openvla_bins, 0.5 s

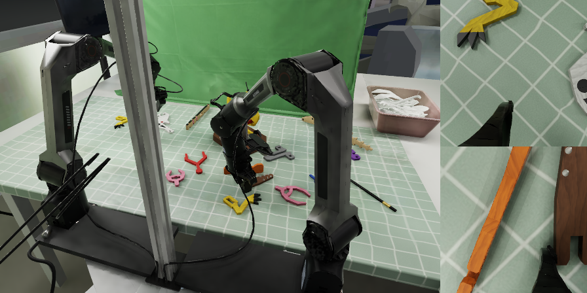R 67 105 802, 22 75 62, 46 48 -75, 38. L -273 -136 1030, -25 48 84, 89 -21 39, 82. Camera 531, 0 -84 -54

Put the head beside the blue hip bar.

128 128 128 128 128 128 94 153 135 149 147 114 126 211
